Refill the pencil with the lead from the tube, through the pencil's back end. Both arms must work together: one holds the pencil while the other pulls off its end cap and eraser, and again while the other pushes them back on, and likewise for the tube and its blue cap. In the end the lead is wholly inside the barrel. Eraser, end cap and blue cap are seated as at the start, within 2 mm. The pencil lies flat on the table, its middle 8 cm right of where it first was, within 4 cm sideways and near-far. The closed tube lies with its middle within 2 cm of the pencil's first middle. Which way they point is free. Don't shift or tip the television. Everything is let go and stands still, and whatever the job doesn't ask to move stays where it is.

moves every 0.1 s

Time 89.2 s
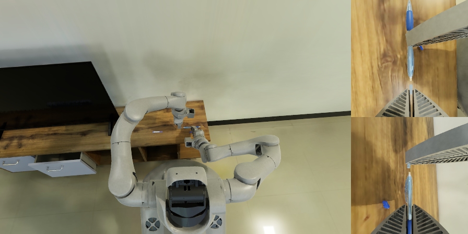C558 R525804417477556579499418558007e615730341 L504799419503600498503498400005e458671368

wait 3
L502500500
L504500500
L504501500
L502501499
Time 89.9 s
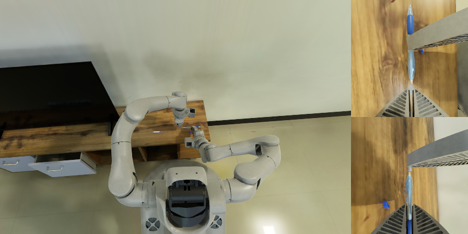C558 R525804417477556579499418558007e615730341 L505799419503600499503498400005e459671368

L501501499
hold
L500501499
L501501499
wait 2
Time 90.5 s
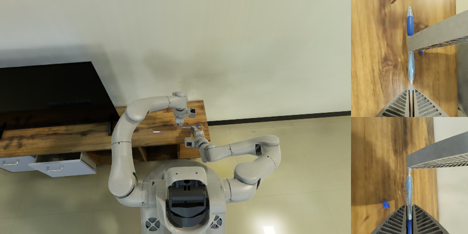C558 R525804418477556579499418558007e615730341 L506799419503600498503498400005e459671368

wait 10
L499500500
hold
hold
hold
L500500500
hold
hold
hold
hold
L500501500
hold
hold
hold
L501500500
hold
hold
hold
hold
hold
L501500500
L502500500
hold
hold
hold
hold
L502500500
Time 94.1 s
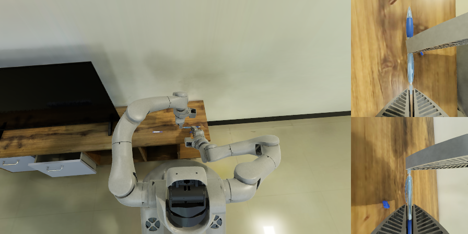C558 R525804418477556579499418558007e615730341 L506799419503600498503498400005e460671368

L503500500
L503500500
L504500500
L504500500
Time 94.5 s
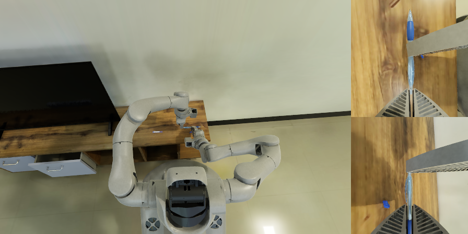C558 R525804417477556579499418558007e615730341 L508799419503600498503498400005e461672368

L503500500
hold
hold
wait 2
L500500499500500500514
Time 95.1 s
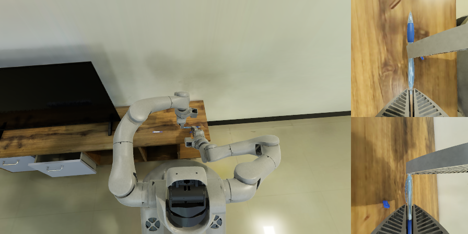C558 R525804417477556579499418558007e615730341 L508799419503600498503498400007e462672368

L500500499500500500508
hold
hold
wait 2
L492500500
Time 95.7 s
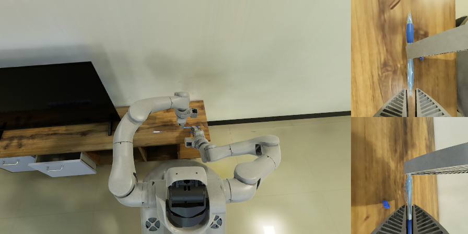C558 R525804417477556579499418558007e615730341 L508799418503600498503498400013e461672368

L484500500
L472501501500500500508
L466501501500500500508
L465501502501500500505
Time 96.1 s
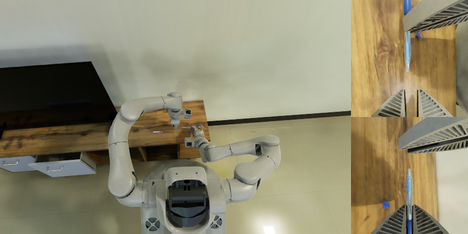C558 R525804417477556579499418558007e615730341 L497800417503600498504498400019e452670368

R500500501499499499500 L465501502
R500501503497498499500 L464502501e465499498
R499499505497498499500 L464502501e465501497
R501497505 L477503498
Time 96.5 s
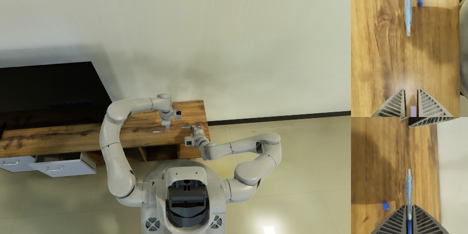C558 R524804418476559577497420560007e615725344 L483801417503600499504499400019e439669367

R501500507495498498500e501475516 L477503498
R500503508490496497500e501461523 L470503499
R498491521492495498500 L465503499
R499491516496497499500 L480501500
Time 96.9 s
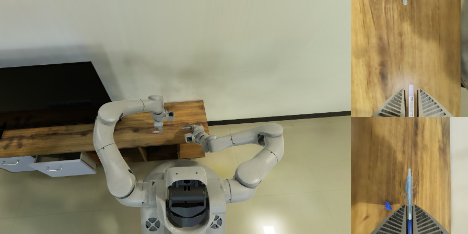C558 R524805420474569568491428569007e615714350 L471803416502600499504499400019e431669365

R499492517493496498500 L484505500
R499501515486494496500 L480511500
R497492526486493496500 L486511500
R497492526485492496500 L497509500
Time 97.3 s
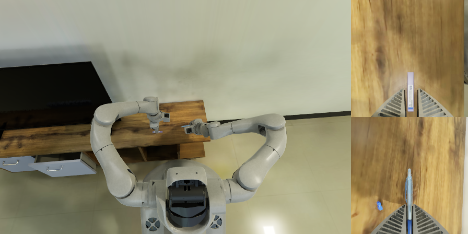C558 R523807424473583549481445581007e612700356 L465807415503600498504498400019e428670364

R497493526485492496500 L501506501
R497494525485492496500 L500502502e497505500
R497496522485492496500 L500500502e496504500
R497497521484492495500 L498501498
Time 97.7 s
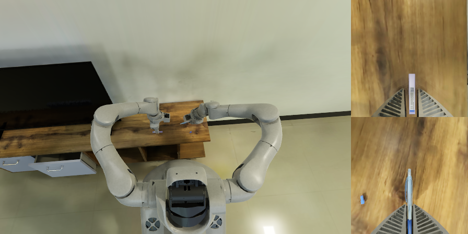C558 R522806431475593525468468589007e603692364 L466808416503600499503499400019e427672364

R497498521484492495500
R494498521484492496500
R495504516484492496500
R494506513487493497500
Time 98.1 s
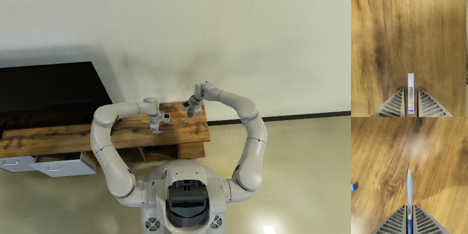C558 R521804439479598501457490590007e585697371 L465808416503600499503499400019e427672364

R495506507491495498500
R496509502494497499500
R498510500496498499500
R499511499497499499500
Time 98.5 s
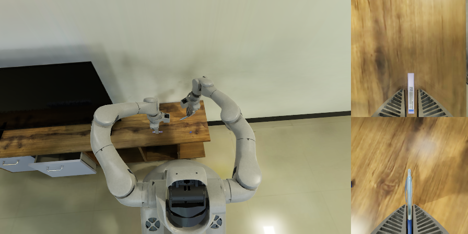C558 R520806442481598493453497588007e569707372 L465808416503600499503499400019e427672364

R499509499
R499507498498499499500
R500506497e474518494
R498508496
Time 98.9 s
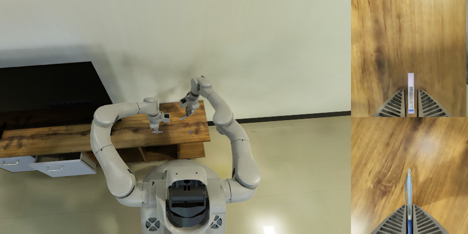C558 R519808442482598492452498588007e560713370 L465808416503600499503499400019e427672364

R502512494
R502506497
R501502497
R501501497e503498501
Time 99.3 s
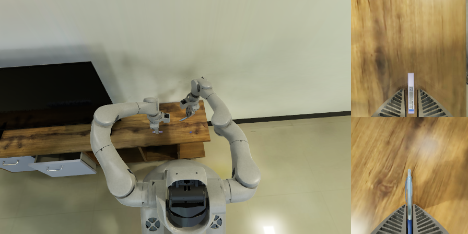C558 R520809442482598492452499588007e558716369 L465808416503600499503499400019e427672364

R501502498e504498501
R501502497e505498501
R503502497e506498501
R502501499e507497501
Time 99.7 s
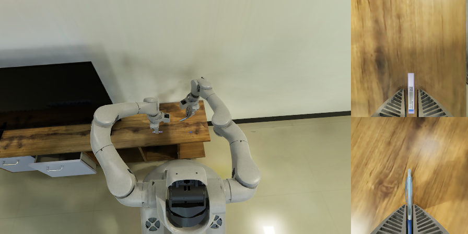C558 R520810441482598491452499588007e557716369 L465808416503600499503499400019e427672364

Re507496502
Re507496502
Re507496502
Re507496502
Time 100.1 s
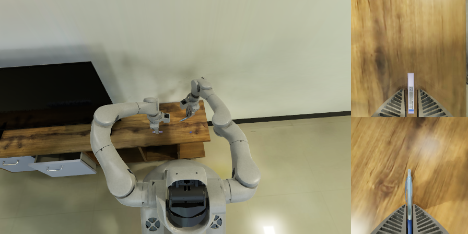C558 R520810441482598491452499588007e557716369 L465808416503600499503499400019e427672364

R500501500
R500503500
R500503500
R499503500
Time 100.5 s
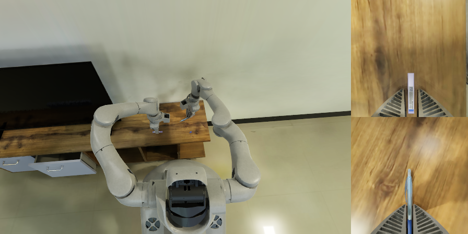C558 R520811441483598491453500588007e557717369 L465808416503600499503499400019e427672364

R499502500500500500514
R498500501500500500507
hold
hold
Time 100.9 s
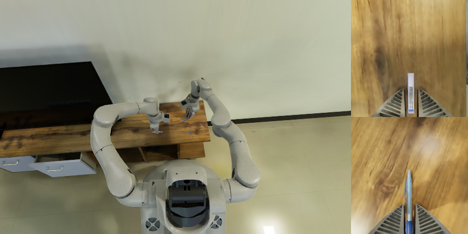C558 R520811441483598491453500588015e557716369 L465808416503600499503499400019e427672364

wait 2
R500496501
R500491500
R502484492501499499500
R502479486502500498500
R512483470503501495500e582456504
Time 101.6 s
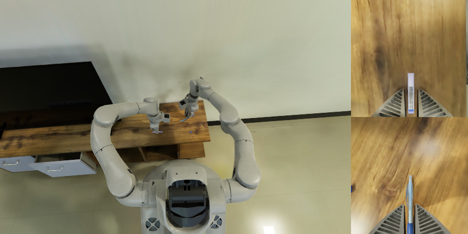C558 R519807438484598492452499588015e569711371 L465808416503600499503499400019e427672364

R516487460503501494500e571456498
R516490457503501494500e555461495
R515492460503501494500e539468494
R511494470503500495500
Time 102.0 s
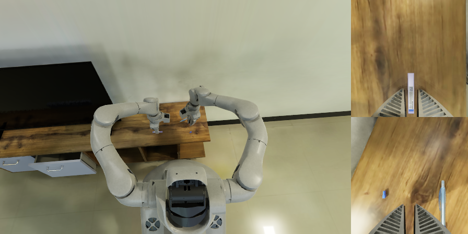C558 R523806423491600496452499588015e588699370 L465808416503600499503499400019e427672364

R507496478502500496500
R507498481501500496500
R505498488
R504501491501501499500
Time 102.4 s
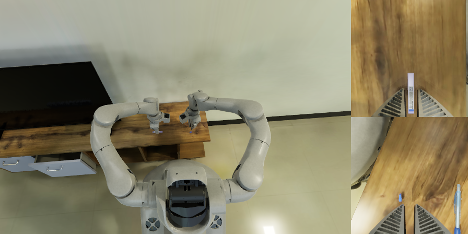C558 R525805417495600498452499588015e591695370 L465808416503600499503499400019e427672364

R504504492501501499500
R504504491e501492500
R504503493500500498500e500491501
R502500497
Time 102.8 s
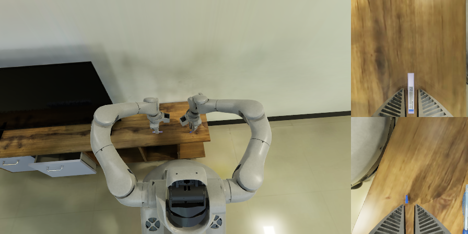C558 R526807414497600499453500588015e592694370 L465808416503600499503499400019e427672364

R502502496
R502503497
R502505498
R503506498
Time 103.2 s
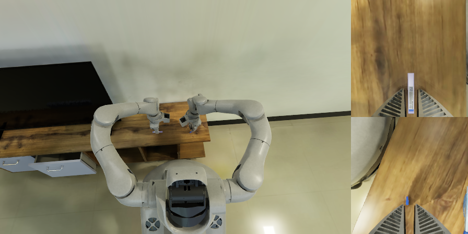C558 R526808413497600499452499588015e592694370 L465808416503600499503499400019e427672364

R503505498
R503503498
R502502498
R502502498
R503502498
R502502498
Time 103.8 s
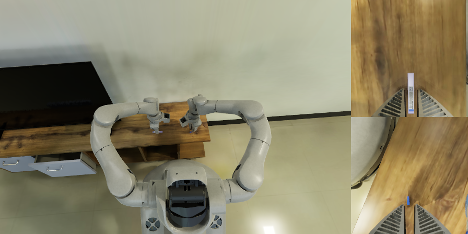C558 R526809413497600499452500588015e592694370 L465808416503600499503499400019e427672364

R501502499
hold
hold
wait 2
R500502500 L501501500
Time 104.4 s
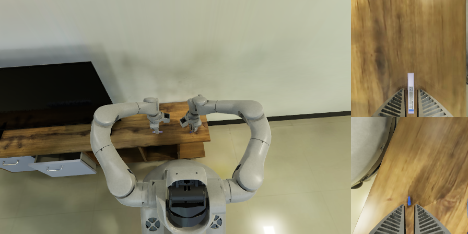C558 R527809413497600499452500588015e592695370 L465808416503600499503499400019e427672364

R499504499 L501502500
R499505499 L501502501
R500505499 L500502502
R500505499 L500502502
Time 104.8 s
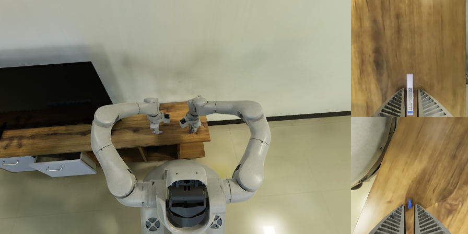C558 R526811412497600499452500588015e591696370 L466808415503600498503498400019e427672364

R500504500 L500501502
R500503500 L500501502
L501500502
L501500503
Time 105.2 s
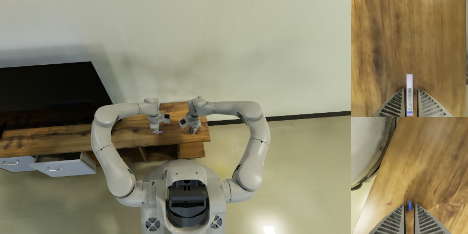C558 R526812412497600499452500588015e591696370 L466809415503600498503498400019e427672364

L500500502
hold
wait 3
R500500500501500500495 L501500500500500499495
R500500500501500500495 L501500500500500500495
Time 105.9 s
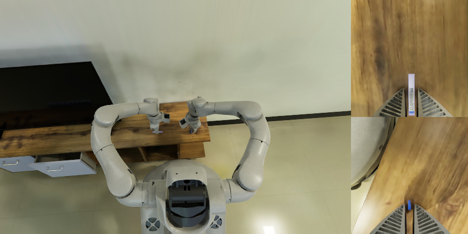C558 R526812412497600499452499588010e591696370 L465809416503600499503499400016e427673364

L500500499500500500492
hold
hold
hold
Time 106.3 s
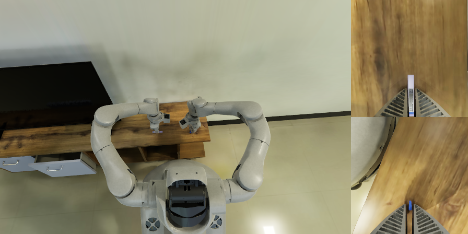C558 R526812412497600499452499588009e591696370 L466809416503600499503499400010e427673364

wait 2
R500499501500500500495 L500500500500500500495
R500499501500500500495 L500500500500500500495
L500500500500500500495
L500500500500500500495
L500500500500500500495
R500494501 L501494500500499500506
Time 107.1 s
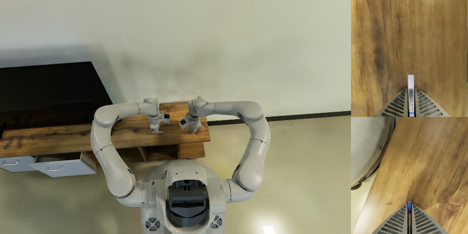C558 R526812412497600499453499588003e592696369 L466808416503600499503499400009e427672364

R500489500501500501500 L501488500
R498485500507500503500 L505483497500497500500
R497482502511500506500 L509480493499495500500
R497485502514500507500 L511483493500494500500
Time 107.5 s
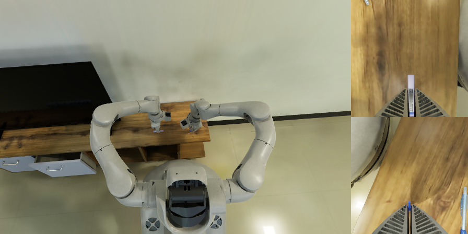C558 R525807413491599511452486587003e599693366 L468802414504600499509498400009e427669363

R498489503517501508500 L512486493500493500500
R499492499517501509500 L512489491500492500500
R500492498516501509500 L513489491500492501500
R500495496515501509500 L512491489499493501500
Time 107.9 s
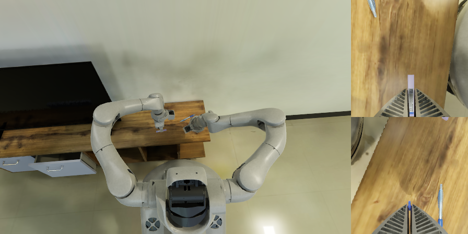C558 R523802415478591535456458580003e612696358 L474796411504600500520499402009e428668363

R499496496516500508500 L512491490499493500500
R499496495515500508500 L512491490500492500500
R498496495515501509500e521526469 L512491490500492501500e509494501
R499497496515501509500e519528468 L511492488499492501500e512491501
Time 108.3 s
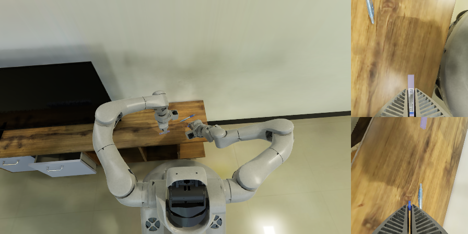C558 R521798417466575557463434565003e621703347 L480792406504600499531498405009e429668364

R501502492514501509500 L512486496501493501500
R500499494515501509500 L512486495500493500500
R499499494515501508500 L511490492500492500500
R499500494515501508500 L513491493500492501500e516488500
